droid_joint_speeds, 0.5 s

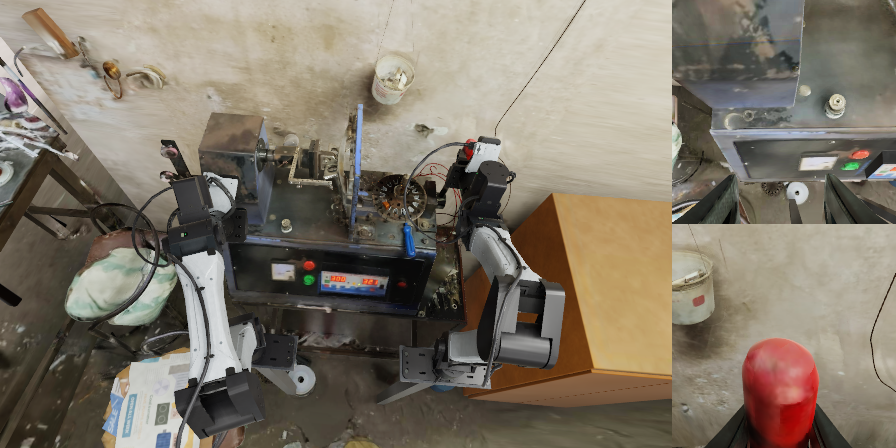R joints -3 82 46 24 -2 2, 452 -244 566, 98 -1 -21, -2 -100 -4, 27. L joints 21 52 56 -57 13 16, 239 280 546, 63 0 -78, 0 -100 0, 43. Camera -150 33 1266, 48 2 -88, 8 -100 2

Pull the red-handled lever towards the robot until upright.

[0.00, -0.07, -0.17, 0.21, 0.01, 0.01, 0.79, 0.00, 0.00, 0.00, 0.00, 0.00, 0.00, 0.56]
